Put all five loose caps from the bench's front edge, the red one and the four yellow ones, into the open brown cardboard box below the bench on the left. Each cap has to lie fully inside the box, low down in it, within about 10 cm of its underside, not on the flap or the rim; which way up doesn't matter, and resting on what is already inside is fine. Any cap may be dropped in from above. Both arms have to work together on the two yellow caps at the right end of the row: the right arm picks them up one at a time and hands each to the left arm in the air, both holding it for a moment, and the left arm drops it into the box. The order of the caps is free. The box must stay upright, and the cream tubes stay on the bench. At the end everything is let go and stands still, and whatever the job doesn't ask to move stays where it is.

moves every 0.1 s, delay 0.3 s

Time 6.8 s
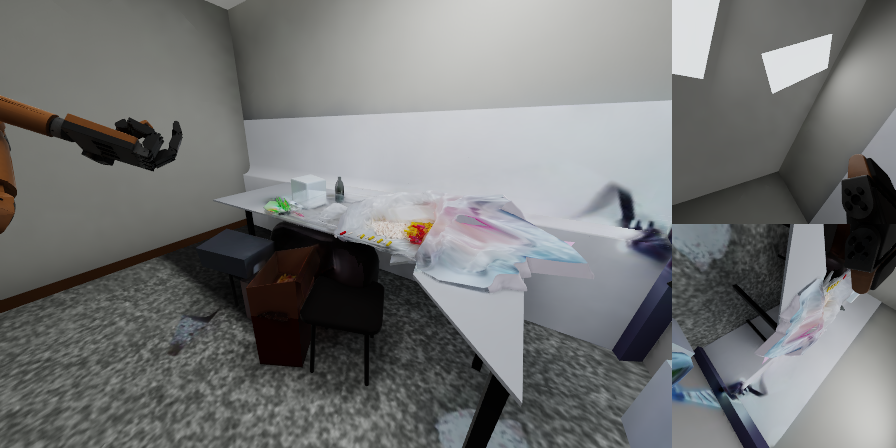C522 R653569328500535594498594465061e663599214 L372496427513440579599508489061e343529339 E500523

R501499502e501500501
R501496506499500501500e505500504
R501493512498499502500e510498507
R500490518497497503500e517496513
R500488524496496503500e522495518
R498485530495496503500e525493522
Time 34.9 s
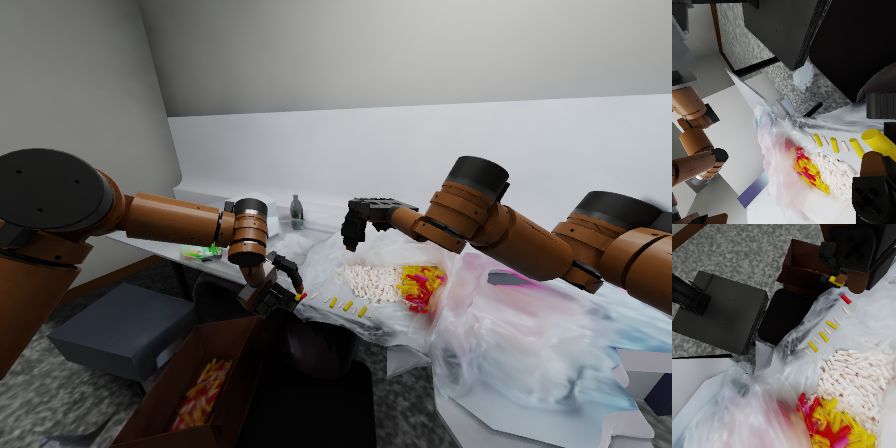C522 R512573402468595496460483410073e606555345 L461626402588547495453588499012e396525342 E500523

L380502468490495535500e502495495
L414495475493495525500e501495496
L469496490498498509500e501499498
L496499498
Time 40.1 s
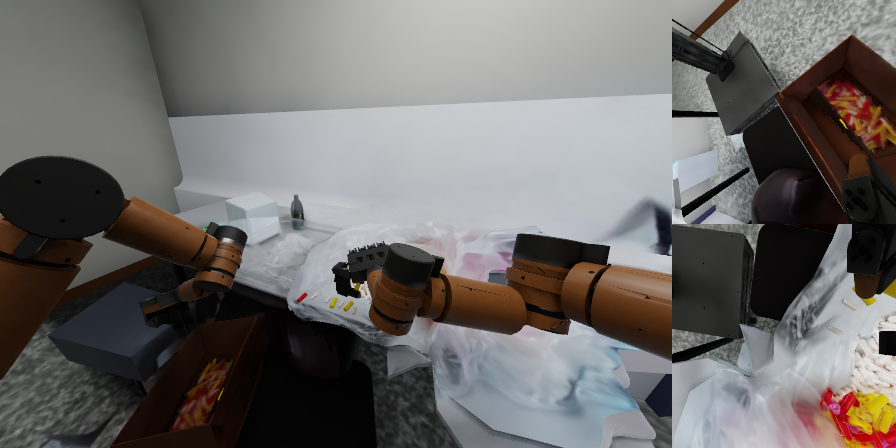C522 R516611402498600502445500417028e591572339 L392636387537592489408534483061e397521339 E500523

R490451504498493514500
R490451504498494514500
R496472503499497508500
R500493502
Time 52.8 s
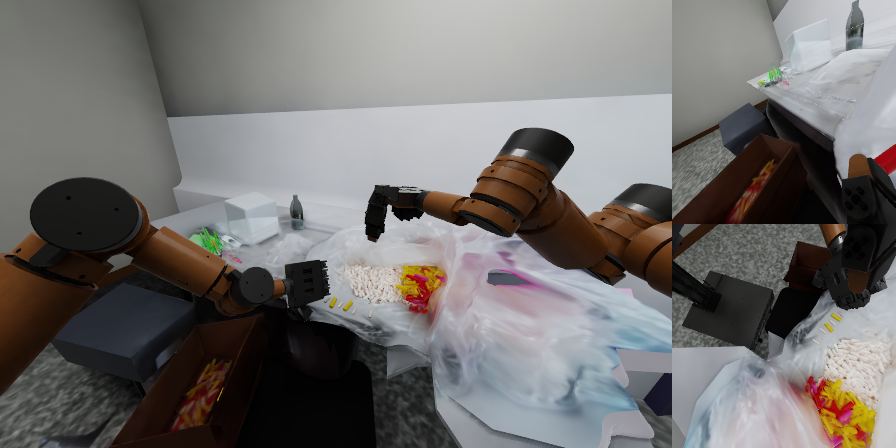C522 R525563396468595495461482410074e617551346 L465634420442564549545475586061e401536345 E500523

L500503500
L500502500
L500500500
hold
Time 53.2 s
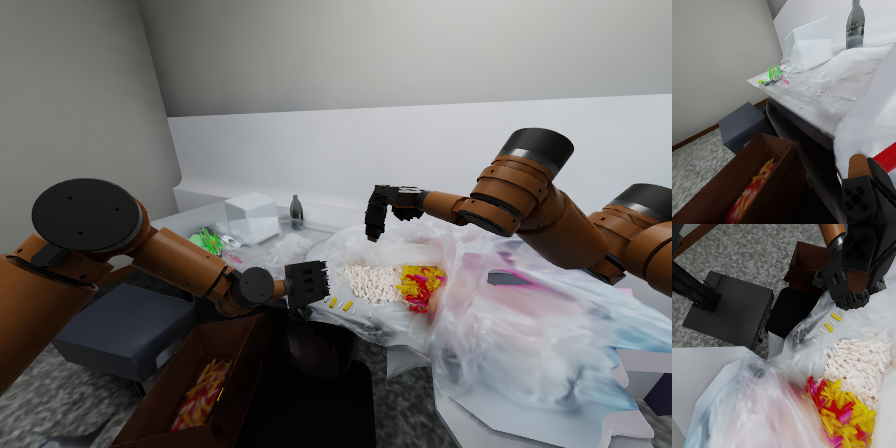C522 R525563396468595495461482410074e617551346 L465634420442565549545475586061e401536345 E500523

L500500500
L500500501
L500499501500500500489
L499499500500500500489
L500501500500500500490
L500502500500500500491
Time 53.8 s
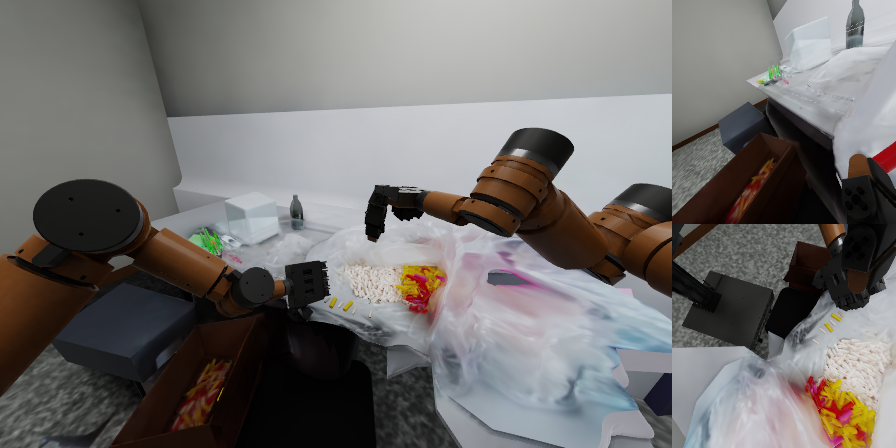C522 R525563396468595495461482410074e617551346 L465635421442565549545475586056e401537346 E500523

L501497500500500500491
L502492499500500500494
L502490499
L502492499
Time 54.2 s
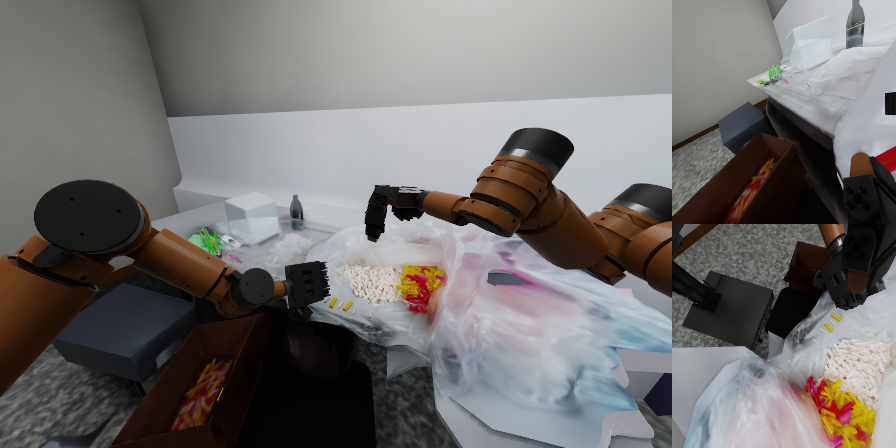C522 R525563396468595495461482410074e617551346 L465635420442565549545475586038e401537345 E500523

L503494499e497498501
L503495498e497499501
L502497499
hold
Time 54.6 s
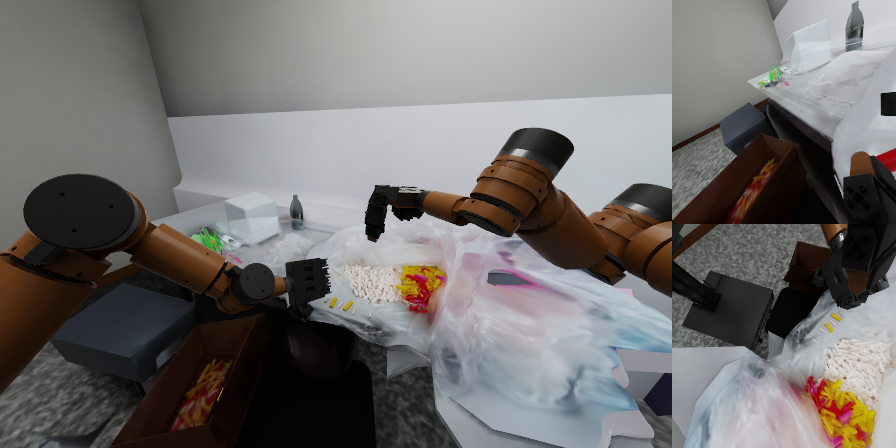C522 R525563396468595495461482410074e617551346 L466632420442564549545475586033e401534344 E500523

hold
hold
L507486482
L514473463
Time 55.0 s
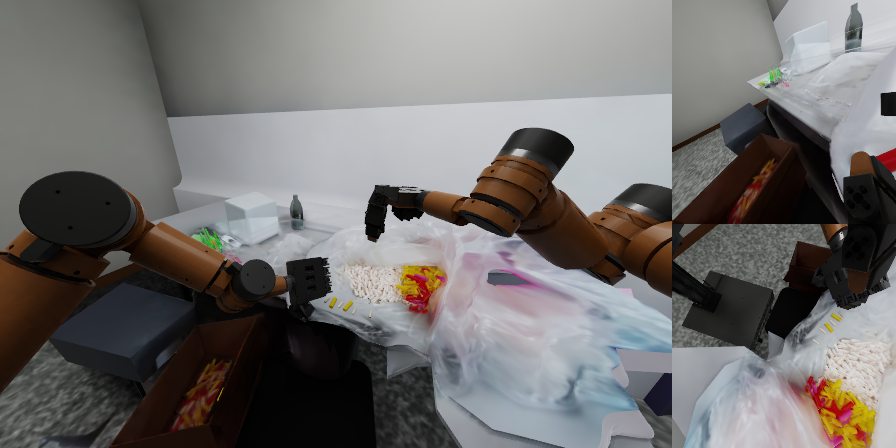C522 R525563396468595495461482410074e617551346 L467631420442565549545475586033e401532344 E500523

L518467458
L518467458
L518468458e506473481
L518468458e502476482
L511482475
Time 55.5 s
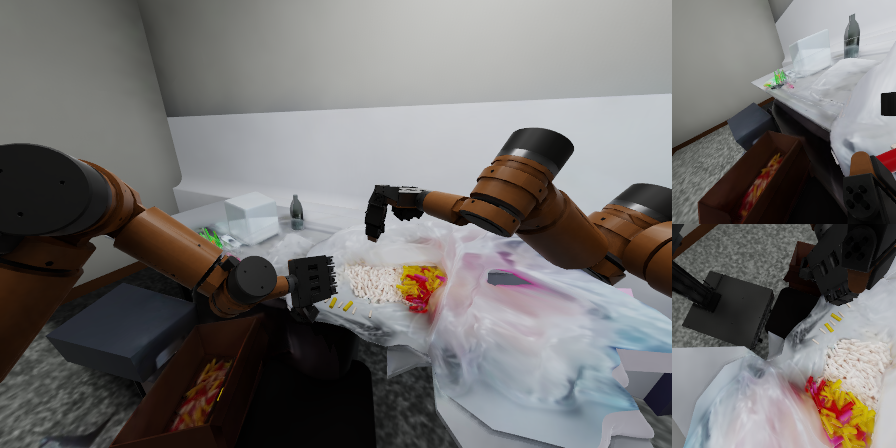C522 R525563396468595495461482410074e617551346 L472620405441565549544476586033e406522337 E500523

L503494494
hold
hold
hold
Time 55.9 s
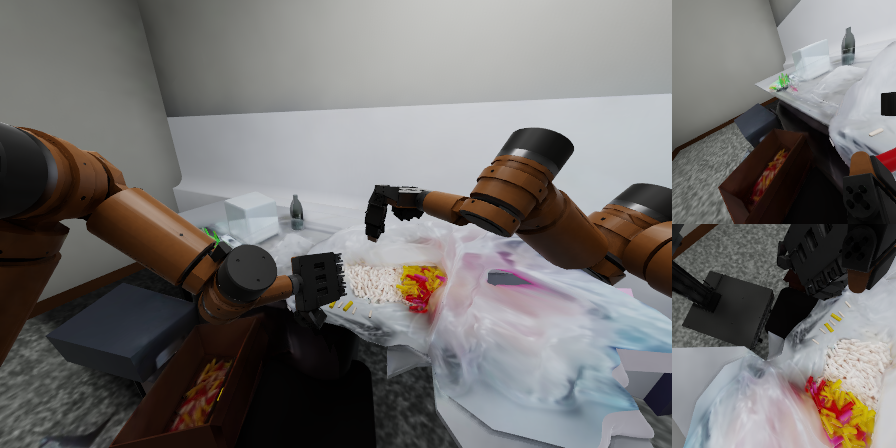C522 R525563396468595495461482410074e617551346 L477611392442565549545475586033e408514330 E500523

L497501501500498499500e501500499
L486503502498492498500e502499498
L471506503496485497500e502497496
L458507504495478495500e503495494
L446506502496473493500e505494492
L436504499497468492500e505493490
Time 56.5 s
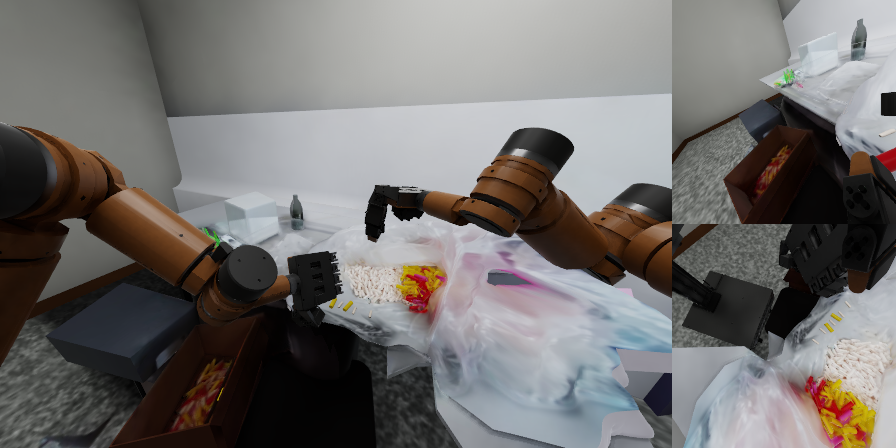C522 R525563396468595495461482410074e617551346 L472612392439567542536476590033e408513329 E500523

L428501496499464492500e506493489
L424497490502462492500e507493488
L423492484505462493500e506493488
L425487479507463494500e506493488
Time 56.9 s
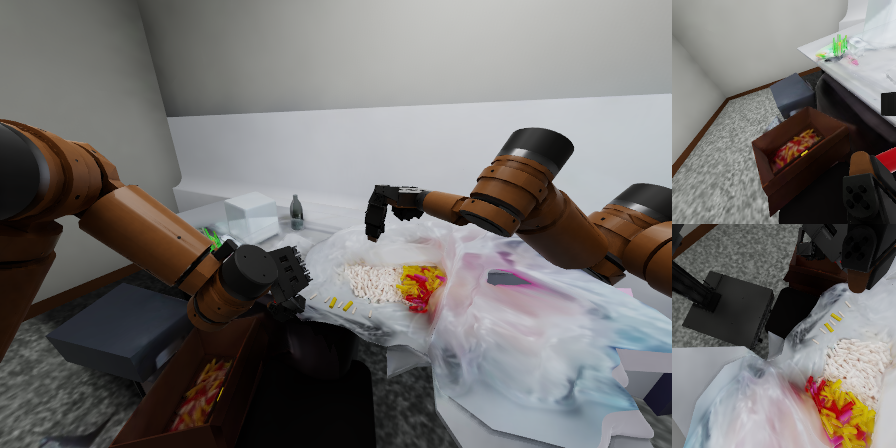C522 R525563396468595495461482410074e617551346 L447614393436576509490481598033e410511326 E500523

L430483474509465496500e505494488
L438480471510468497500e505495489
L448481471510472498500e504495490
L458482474509477500500e504497492
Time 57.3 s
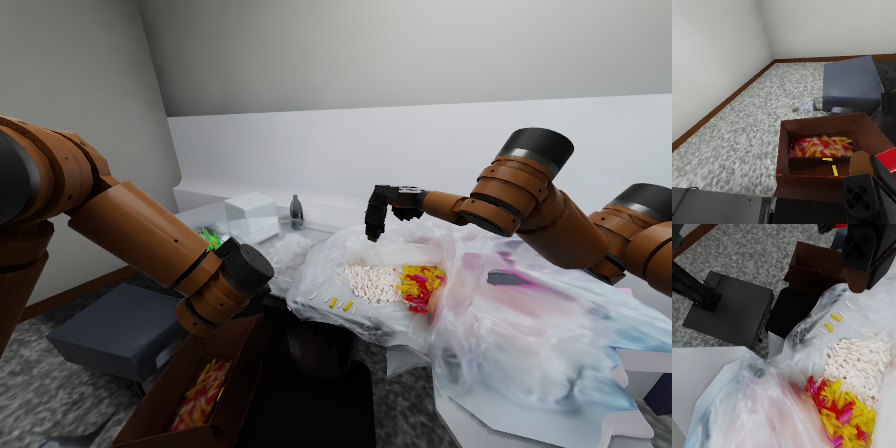C522 R525563396468595495461482410074e617551346 L414610385449584481437478574033e413508321 E500523

L470486479507483500500e503498494
L483491487504490500500e502498496
L494496496502497501500e501500499
hold
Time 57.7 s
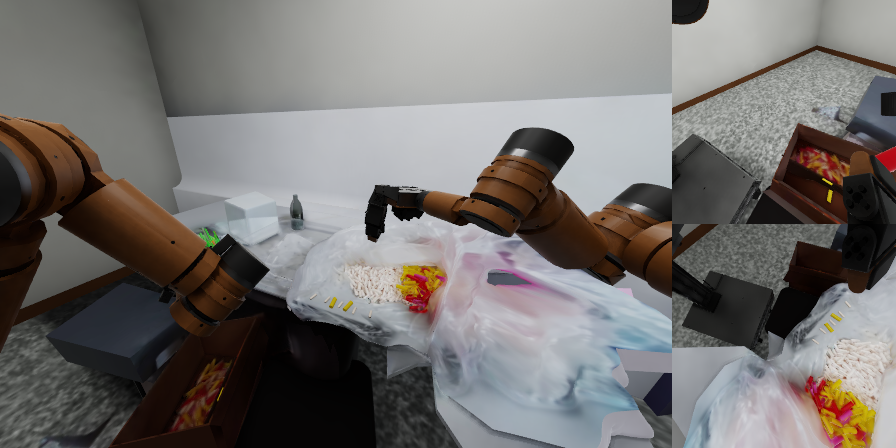C522 R525563396468595495461482410074e617551346 L393603374460588475413472540033e414506317 E500523

hold
hold
hold
L500499500500500500528
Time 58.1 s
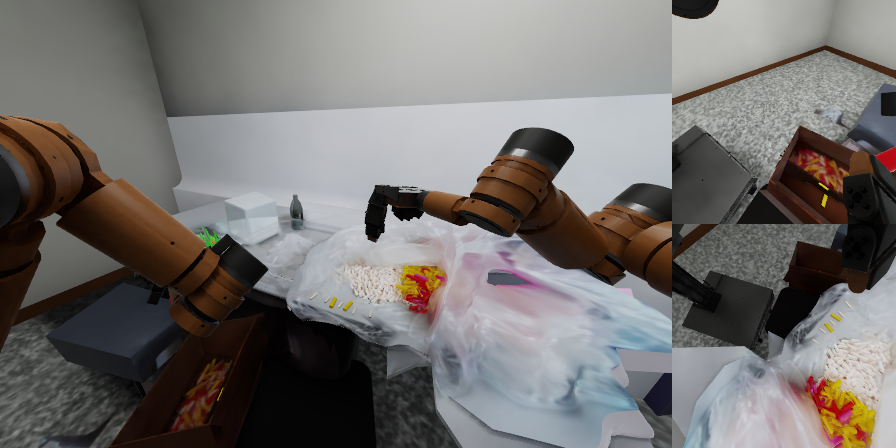C522 R525563396468595495461482410074e617551346 L390601372461589476411470535033e415506316 E500523

L500497500500500500528
L500498500500500500510e490500510
Le491501510
hold
hold
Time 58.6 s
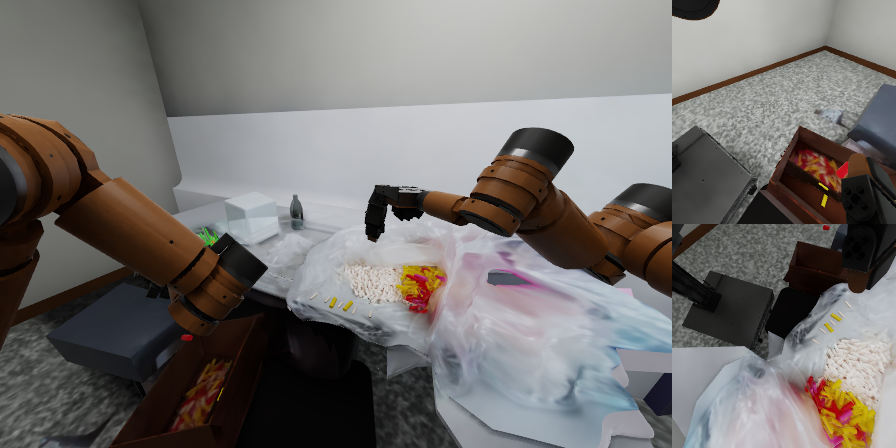C522 R525563396468595495461482410074e617551346 L390600372461589476411470535061e414506316 E500523

hold
hold
hold
hold
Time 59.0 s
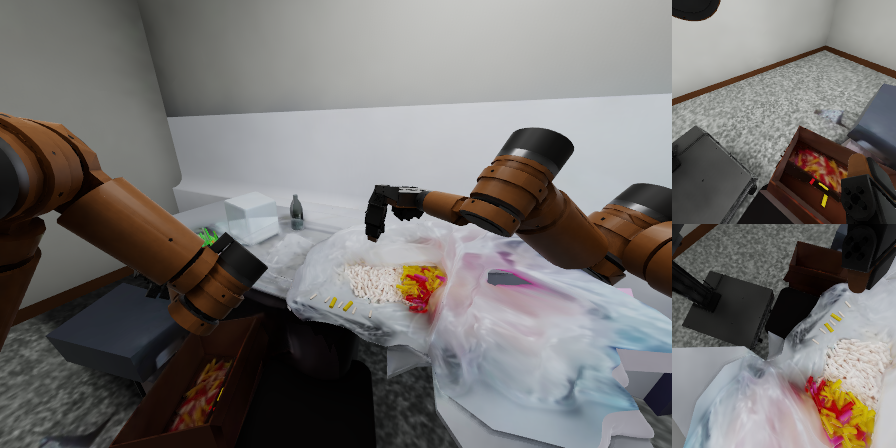C522 R525563396468595495461482410074e617551346 L390600372461589476411470535061e413506319 E500523

L503502502499501499500e499500501
L511507508499504498500e498502504
L521514517498509497500e498506509
L532521523496513495500e497509513
L542525527496516494500e496512516
L552529529496519493500e496515518
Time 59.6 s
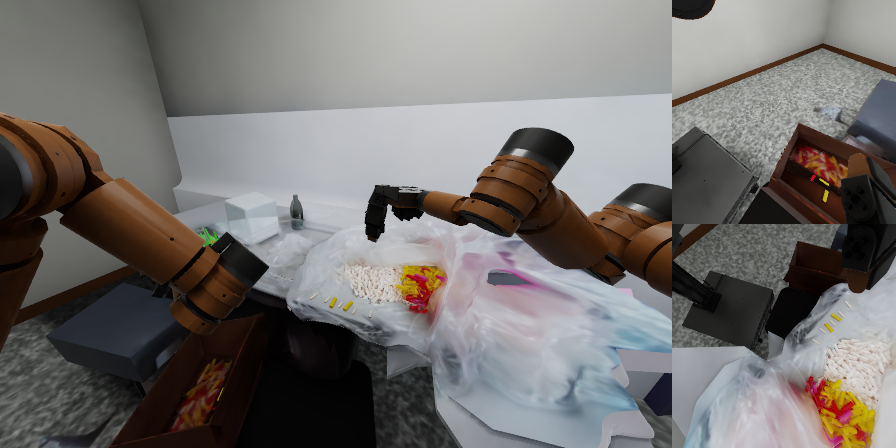C522 R525563396468595495461482410074e617551346 L394603374461589477412472540061e412507320 E500523

L560531529496522492500e495518520
L566530528496524491500e493520522
L571529526496524491500e493523522
L574525523497524491500e493525522
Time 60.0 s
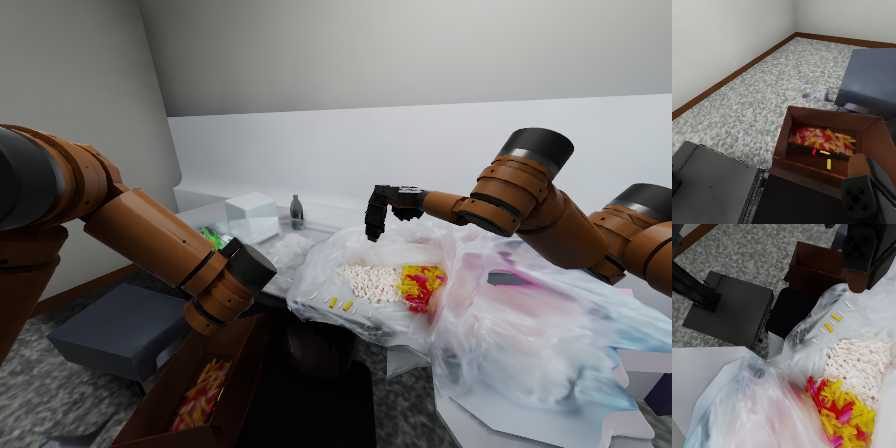C522 R525563396468595495461482410074e617551346 L414614386464591481424483563061e411513327 E500523

L574521519499524491500e491527522
L571516516500524492500e490528521
L566511514501523493500e490528519
L559506513503521493500e489528517
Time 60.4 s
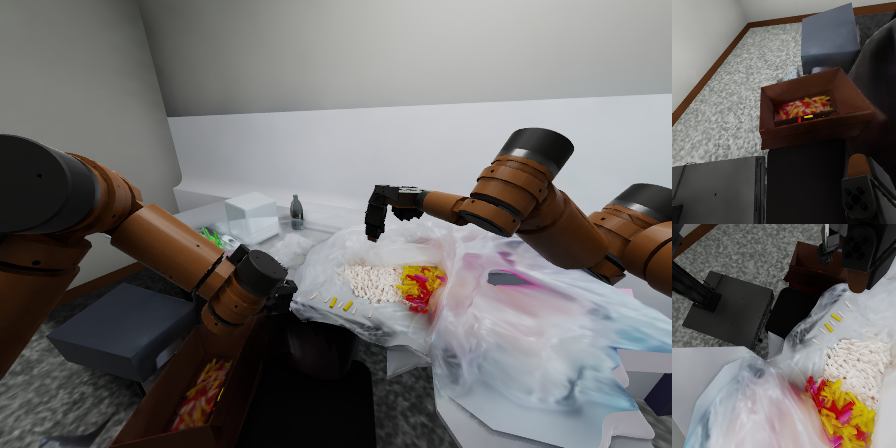C522 R525563396468595495461482410074e617551346 L446625397471595490452495587061e408523336 E500523

L552503512504519494500e489529516
L543501511505517495500e489527514
L535499510505514496500e490525511
L528498510506512498500e491523509
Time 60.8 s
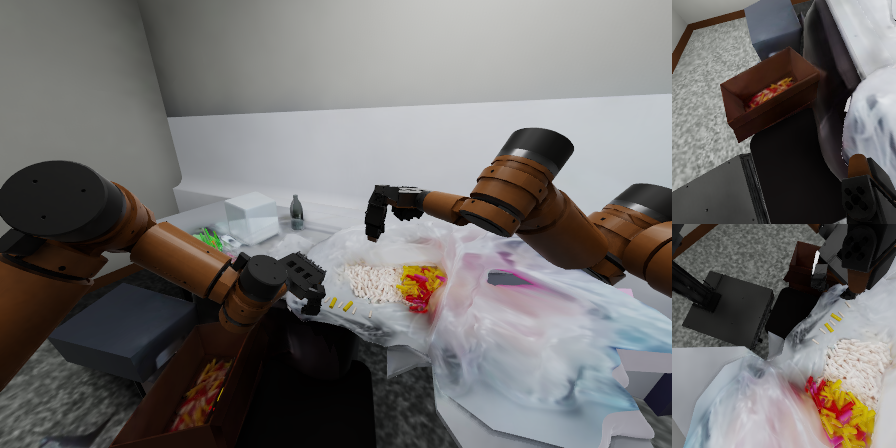C522 R525563396468595495461482410074e617551346 L474628403480598501484495599061e404535344 E500523

L521498509505510498500e492520507
L515499507504507499500e493516506
L510499505504505499500e495512504
L505500503502503499500e497506502
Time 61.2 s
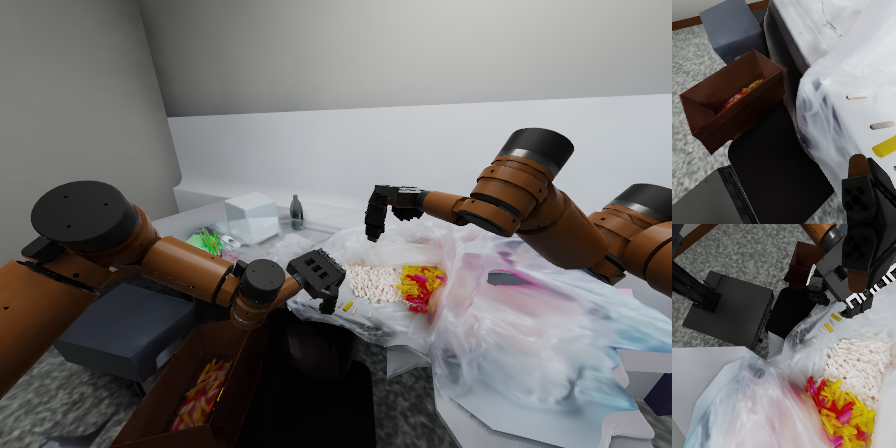C522 R525563396468595495461482410074e617551346 L489627407486598514505487599061e400545349 E500523

Le498502501
hold
hold
hold
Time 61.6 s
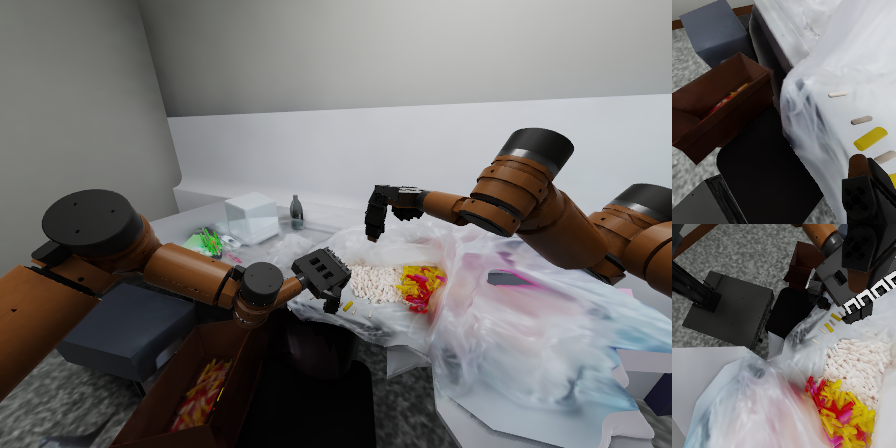C522 R525563396468595495461482410074e617551346 L493627409488598519511483598061e398549350 E500523

hold
L499504503
L498508507
L497510508e507498497
L497510508500501501500e509496496
L498510507
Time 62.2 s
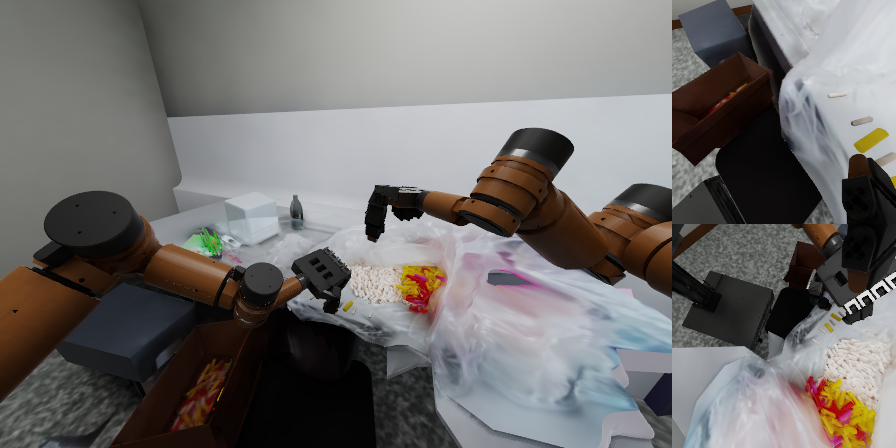C522 R525563396468595495461482410074e617551346 L493628410488598519511483598061e398550350 E500523

L498512505
L498512502
L499510501
L500506501500500500490e506499497
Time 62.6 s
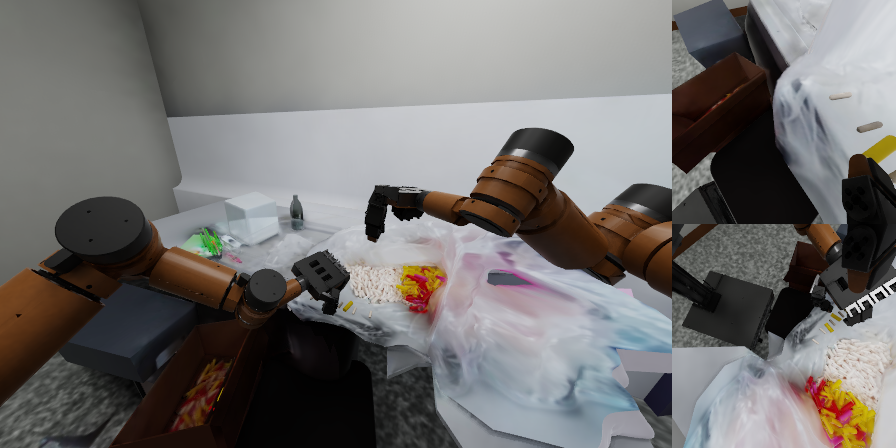C522 R525563396468595495461482410074e617551346 L492632413488597519512483598061e400551350 E500523

L500502500500500500490e507496497
L500500500500500500489
L500501500500500500490
L500494500500500500491
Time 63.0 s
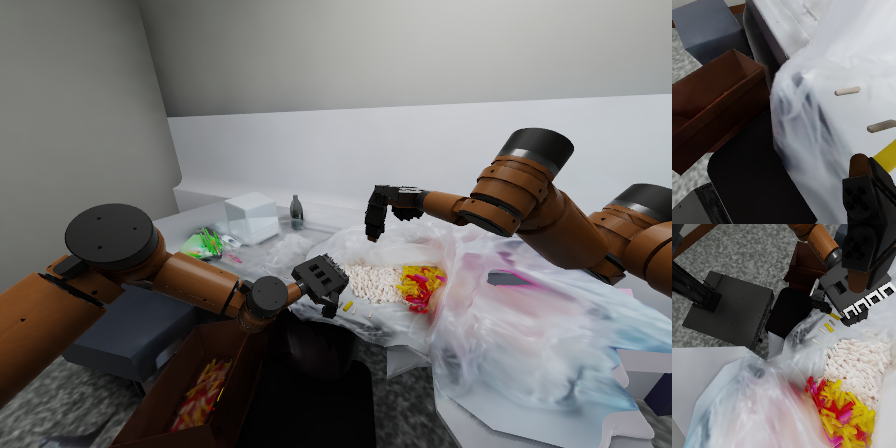C522 R525563396468595495461482410074e617551346 L491636414488598519512483598051e401553349 E500523

L500486500500500500494
L487473490
L475462479
L471457476
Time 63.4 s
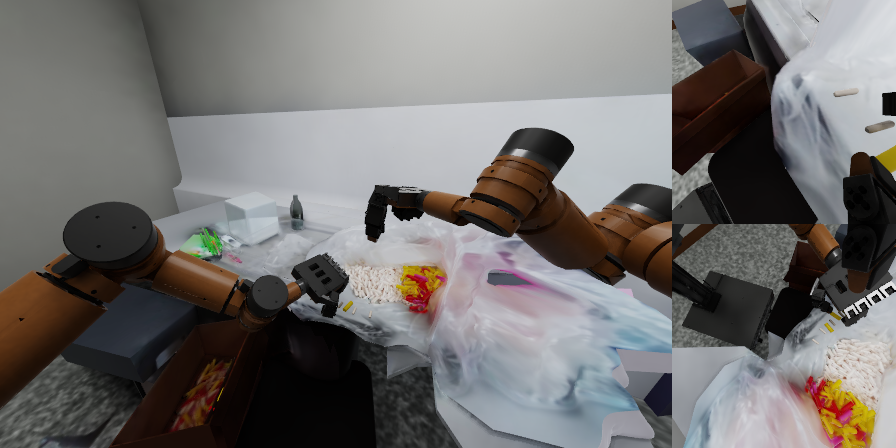C522 R525563396468595495461482410074e618551346 L491634414488597519512483598034e400550349 E500523

L471457476e477450489
L472457477e478451485
L471456477
L484474487
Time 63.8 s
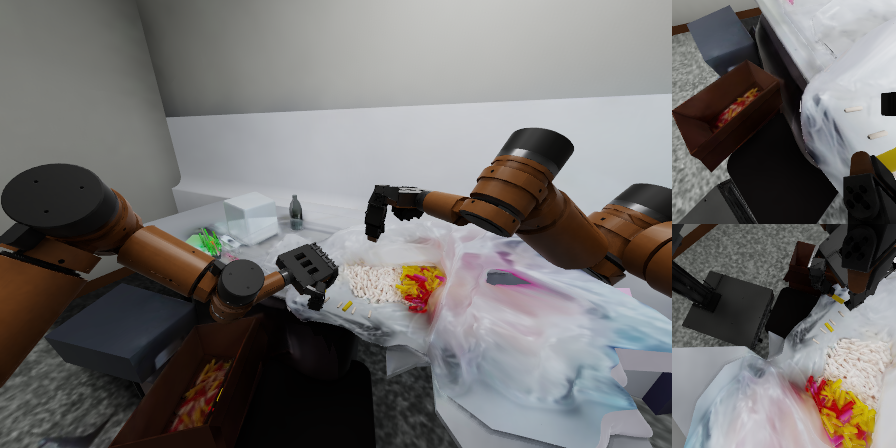C522 R525563396468595495461482410074e617551346 L481619405488598518512483598033e392535348 E500523

L497493498
hold
hold
hold
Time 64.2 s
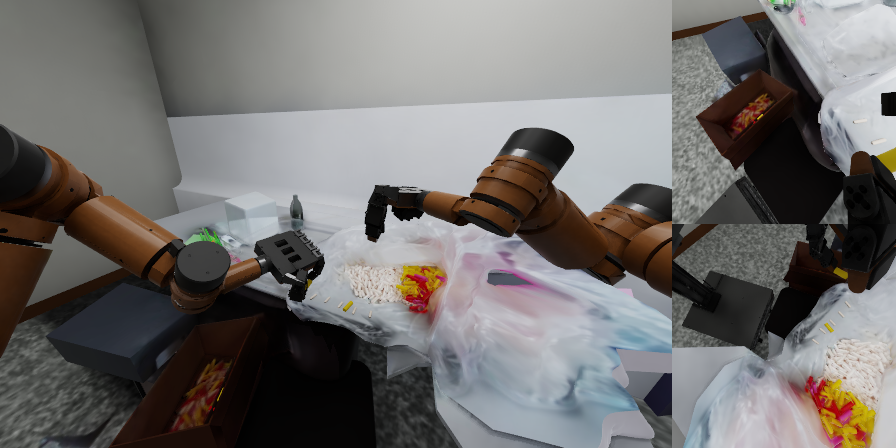C522 R525563396468595495461482410074e617551346 L472606398488597519512483598033e384520343 E500523

hold
L498500500499499500500e501499499
L492503502498496501500e503498498
L485506504498492501500e506497497
L477509504497488502500e510496496
L468512503496484503500e512494494
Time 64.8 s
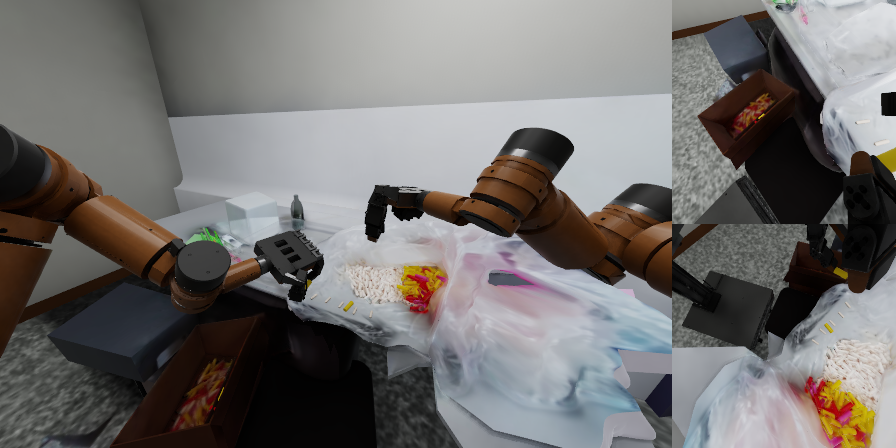C522 R525563396468595495461482410074e617551346 L471607398487598517510484598033e385520343 E500523

L461513502496481504500e514493493
L454513499496479506500e515492491
L447512495496477507500e515491490
L442509490496476507500e516491489
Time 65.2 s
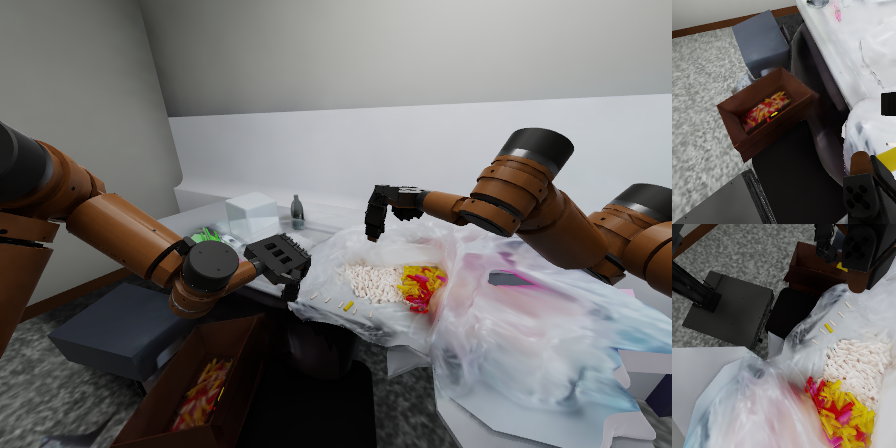C522 R525563396468595495461482410074e617551346 L459611400481598509490489599033e389518341 E500523

L440506484496475508500e516491488
L439502478497475510500e517492488
L440499472498476510500e517493488
L444495468498476510500e516494488
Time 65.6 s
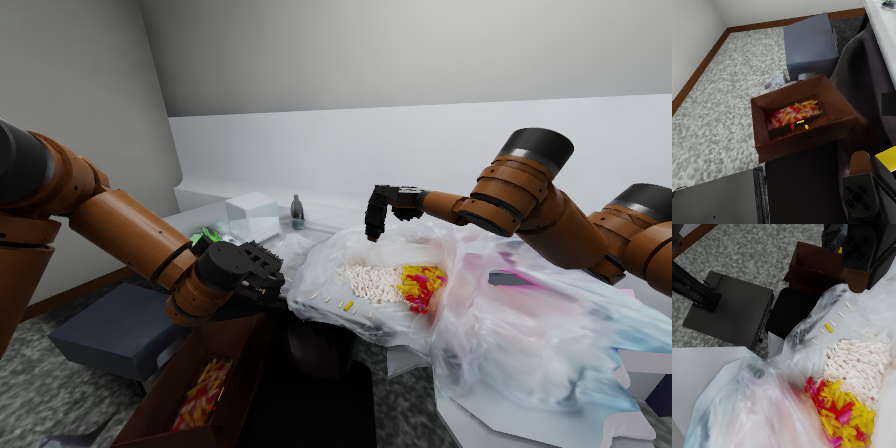C522 R525563396468595495461482410074e617551346 L435616397470595494456492590033e396515337 E500523

L449492465498478510500e514495489
L456490465498480510500e513495489
L464489467499483509500e512496490
L472490471499486507500e509497492
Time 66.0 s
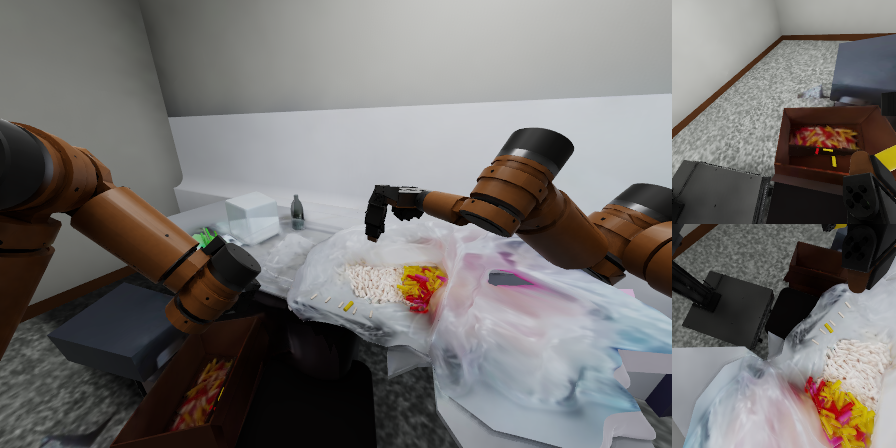C522 R525563396468595495461482410074e617551346 L409615385461589477428486568033e402512331 E500523

L480492478499490505500e506498494
L489495488500494503500e503499497
L496498496e501500499
hold
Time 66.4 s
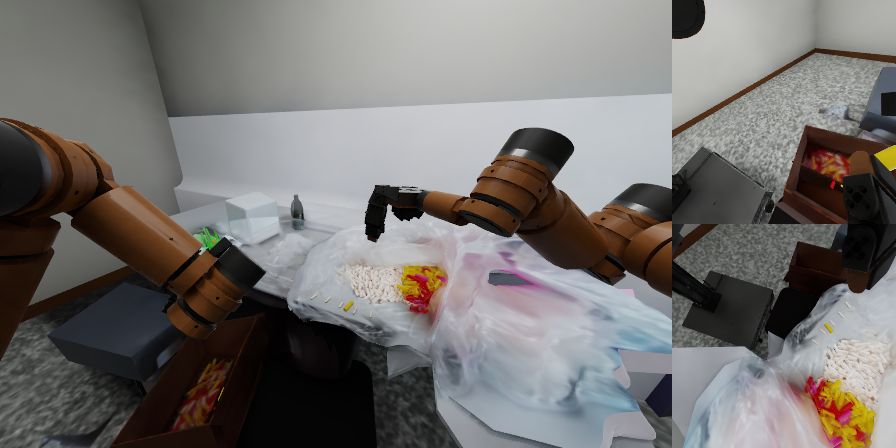C522 R525563396468595495461482410074e617551346 L394611371458584466416478550033e407511328 E500523

hold
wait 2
L500498500500500500528
L500497500500500500528
L501498500500500500510e492502507
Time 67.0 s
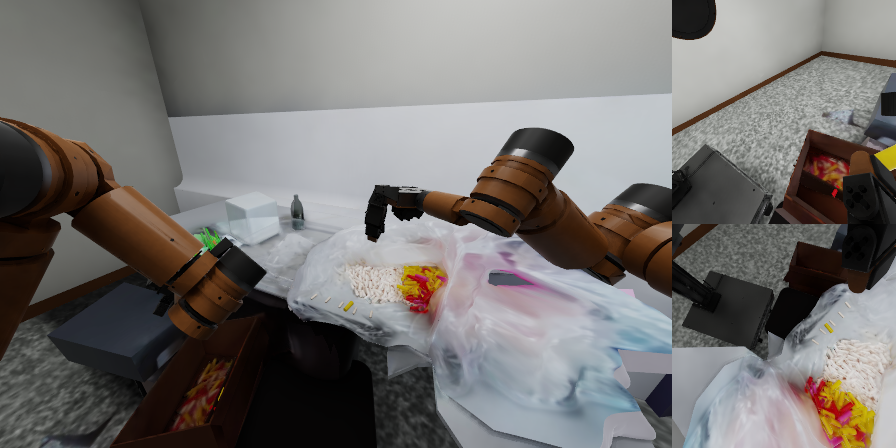C522 R525563396468595495461482410074e617551346 L392610369457583464415476547033e407511327 E500523

Le493503508
hold
hold
hold
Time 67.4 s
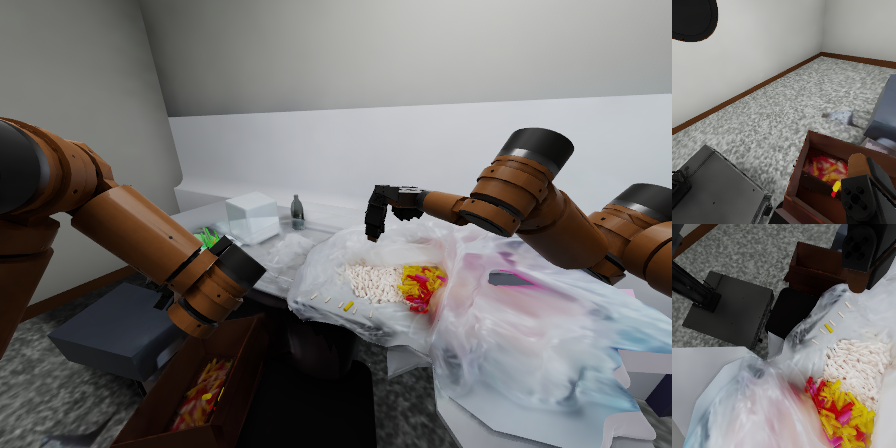C522 R525563396468595495461482410074e617551346 L392609369457583464415476546061e406511328 E500523

hold
hold
hold
hold
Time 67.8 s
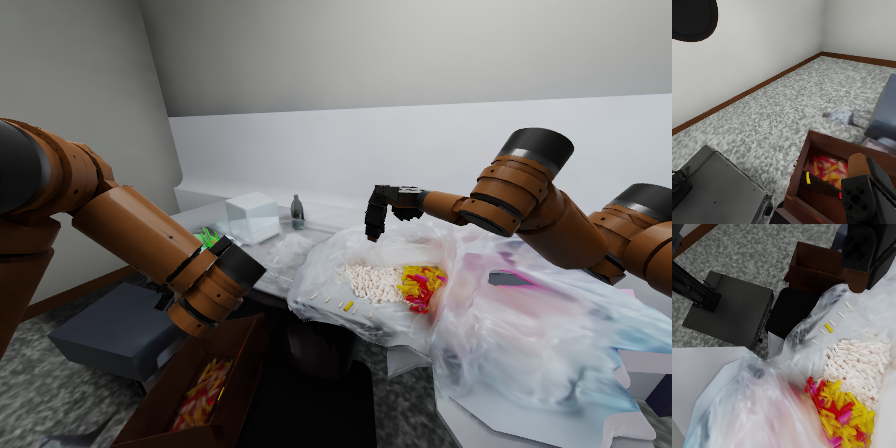C522 R525563396468595495461482410074e617551346 L393609369457583464415476547061e406511329 E500523

L502502502500501499500e499500501
L510506508500504497500e499502502
L521512515500507495500e499505505
L532517521499510493500e499508508
L542521526499513491500e498510509
L551522530500516489500e498512511
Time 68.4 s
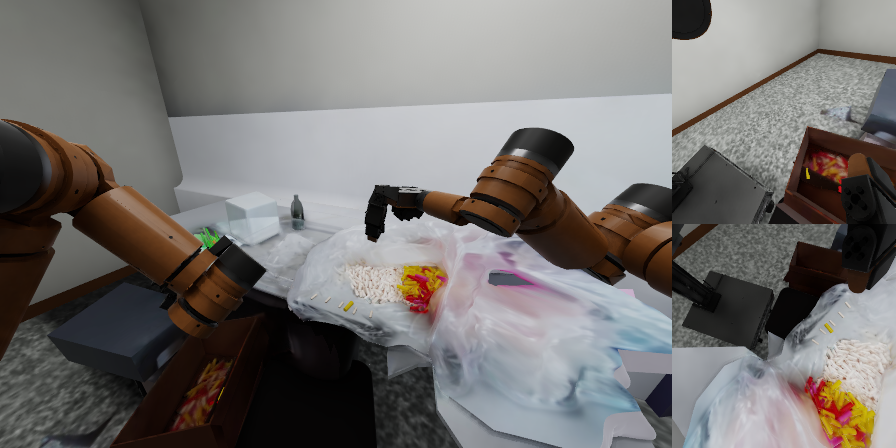C522 R525563396468595495461482410074e617551346 L396611372458584466416479550061e405512330 E500523

L560523531500518488500e497514512
L567521531500520487500e497516513
L572518529500522487500e496517514
L575515526500523487500e495520514
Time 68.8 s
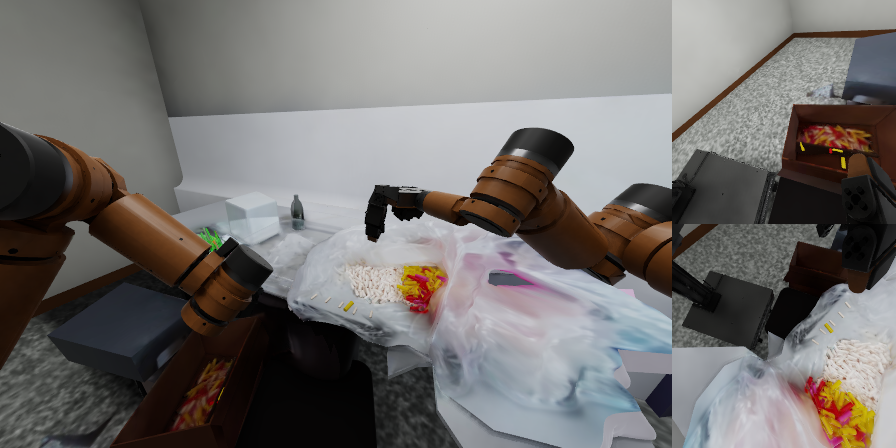C522 R525563396468595495461482410074e617551346 L417620384465590474427491568061e405517334 E500523

L576511523501523488500e495521514
L575506520503523489500e496523514
L571502516503523489500e495523513
L565499512504523491500e493523512
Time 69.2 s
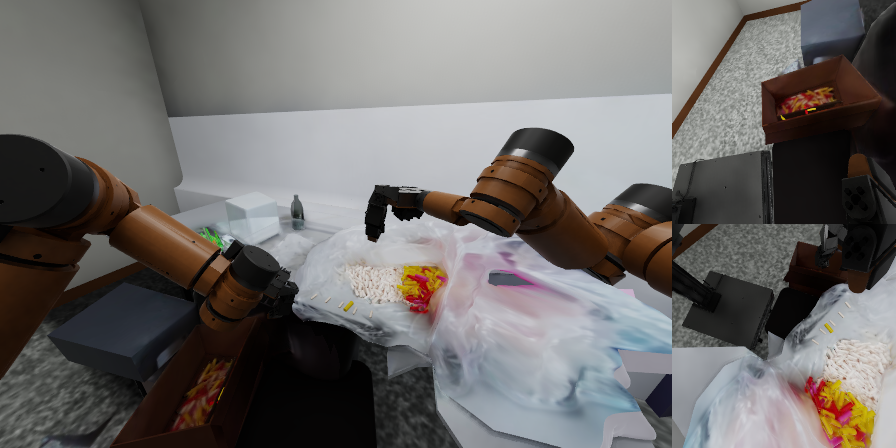C522 R525563396468595495461482410074e617551346 L449627396476596485454503589061e403525340 E500523

L558497510505522493500e494524512
L551497507505521495500e494524510
L543497506506519496500e494523509
L535498505507517498500e494522508
